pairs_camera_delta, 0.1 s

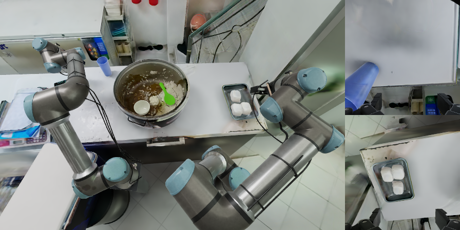R 427 -104 814, 3 0 100, -100 -9 3, 87. L -683 -378 1244, 18 5 98, -98 -5 18, 88. Camera 1090, 2 -47 -88

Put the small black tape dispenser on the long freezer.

L: position x=-100 y=+29 z=+18 rotation rx=-7.4 ry=-9.9 rz=-21.3
